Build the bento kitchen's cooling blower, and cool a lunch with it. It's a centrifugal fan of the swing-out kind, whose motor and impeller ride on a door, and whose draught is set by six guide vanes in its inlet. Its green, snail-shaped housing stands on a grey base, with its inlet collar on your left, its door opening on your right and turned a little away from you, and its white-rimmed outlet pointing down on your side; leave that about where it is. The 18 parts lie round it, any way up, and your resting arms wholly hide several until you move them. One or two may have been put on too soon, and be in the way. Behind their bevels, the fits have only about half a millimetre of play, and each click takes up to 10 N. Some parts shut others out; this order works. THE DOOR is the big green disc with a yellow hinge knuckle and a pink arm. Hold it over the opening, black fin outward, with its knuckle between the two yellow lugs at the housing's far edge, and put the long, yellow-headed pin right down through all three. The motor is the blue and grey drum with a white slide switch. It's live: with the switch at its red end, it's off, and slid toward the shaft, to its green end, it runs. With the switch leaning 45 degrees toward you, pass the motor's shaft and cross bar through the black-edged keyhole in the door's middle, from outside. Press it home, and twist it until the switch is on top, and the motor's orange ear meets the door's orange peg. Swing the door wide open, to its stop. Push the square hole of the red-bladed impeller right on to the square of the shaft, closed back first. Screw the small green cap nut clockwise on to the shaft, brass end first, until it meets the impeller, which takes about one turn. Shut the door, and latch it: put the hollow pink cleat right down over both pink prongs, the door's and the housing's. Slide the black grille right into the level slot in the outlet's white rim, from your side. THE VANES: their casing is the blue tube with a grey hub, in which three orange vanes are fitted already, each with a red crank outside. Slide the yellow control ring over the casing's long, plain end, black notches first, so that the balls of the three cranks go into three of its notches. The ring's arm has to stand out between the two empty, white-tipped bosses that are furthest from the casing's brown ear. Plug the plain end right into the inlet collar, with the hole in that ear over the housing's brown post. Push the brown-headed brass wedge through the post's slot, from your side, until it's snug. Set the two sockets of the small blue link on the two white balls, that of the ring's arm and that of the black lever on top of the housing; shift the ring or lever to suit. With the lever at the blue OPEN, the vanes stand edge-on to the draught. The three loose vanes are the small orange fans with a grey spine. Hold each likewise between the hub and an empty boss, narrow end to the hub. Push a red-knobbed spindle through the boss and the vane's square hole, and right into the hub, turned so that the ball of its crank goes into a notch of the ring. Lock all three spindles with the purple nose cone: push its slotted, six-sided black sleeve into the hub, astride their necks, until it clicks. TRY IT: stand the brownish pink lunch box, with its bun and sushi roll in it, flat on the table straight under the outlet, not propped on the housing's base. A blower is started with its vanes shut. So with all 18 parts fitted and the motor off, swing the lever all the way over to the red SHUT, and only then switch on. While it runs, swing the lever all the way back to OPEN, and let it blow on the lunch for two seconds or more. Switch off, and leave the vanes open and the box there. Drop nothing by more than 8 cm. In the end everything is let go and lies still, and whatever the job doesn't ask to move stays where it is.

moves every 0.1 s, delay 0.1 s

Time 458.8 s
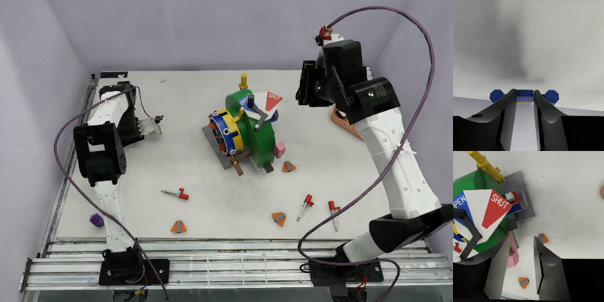C559 R546654390479562576598518512029 L400734400479597492534500406021

hold
L500502499
L500502499
L500502499
L500502499
L500502500
L500502500
L500502499
L500502499
L500502500
L500502500
L513497506506497497490
L526492512512494494490
L528491514514494494490
L537484512516494492490
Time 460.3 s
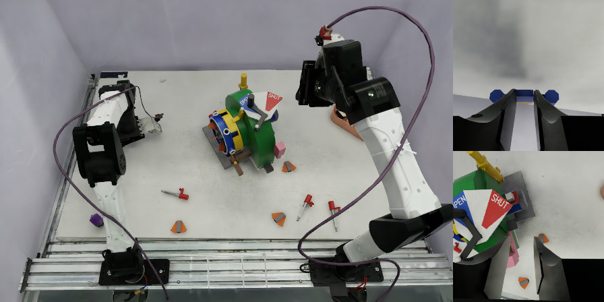C559 R546654390479562576598518512029 L402732400480598496536503407021

L544480509517495490490
L548479506517494488490
L537484506513495490490
L536484503512495489490
L537486498511495488490
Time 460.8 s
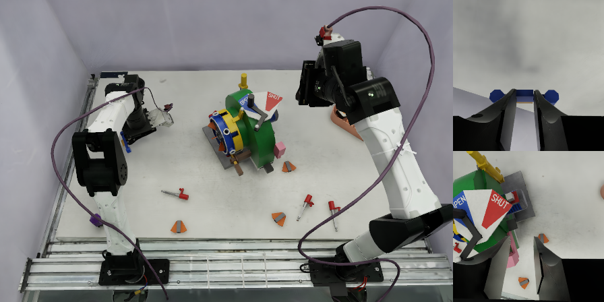C559 R546654390479562576598518512029 L415724402489599511541515410021

L542485492511496486490
L538485495510497488490
L540481496511497487490
L539482494510496485490
L543484488509496484490
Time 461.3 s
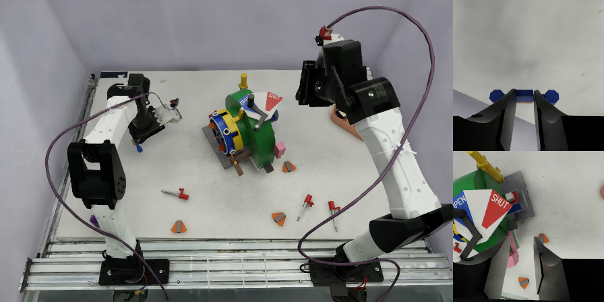C559 R546654390479562576598518512029 L426717398500598521546519413021

L537486491508497486490
L544479489510497482490
L552474485511496478490
L560469480511496474490
L566461480512497471490
